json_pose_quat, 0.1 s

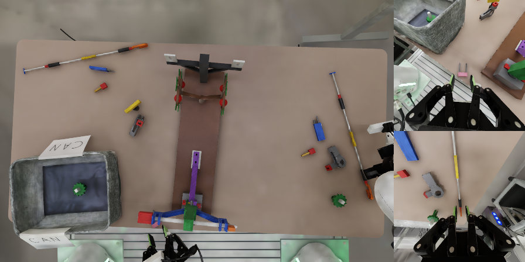R 347 -508 58, -25 -7 -96, 28 -96 0, 29. L 161 129 39, 59 34 -73, 51 -86 0, 47. Camera 455 -8 852, 2 2 -100, -1 -100 -2
{"right": {"position": [0.347, -0.508, 0.058], "rotation": [0.018, 0.981, 0.139, -0.131], "gripper": 0.029}, "left": {"position": [0.161, 0.129, 0.039], "rotation": [0.094, -0.897, -0.245, -0.355], "gripper": 0.047}}

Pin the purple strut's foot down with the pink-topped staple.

{"right": {"rotation": [0.017, 0.982, 0.139, -0.130]}, "left": {"position": [0.176, 0.137, 0.021], "rotation": [0.094, -0.898, -0.244, -0.354], "gripper": 0.046}}
